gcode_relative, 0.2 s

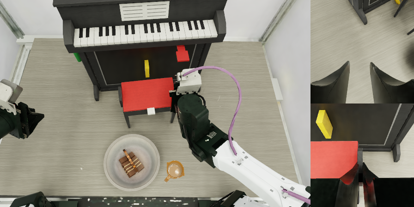R 362 -127 205, 96 12 -25, 13 -99 0, 7. L 258 289 248, 79 -36 -50, -42 -91 0, 35. Camera 12 -44 826, 43 -2 -90, 0 -100 2

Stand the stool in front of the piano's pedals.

T1 G91 G1 X-0.1 Y0.1 Z0.6 A-0.2 B-0.1 C0.0 S0.0
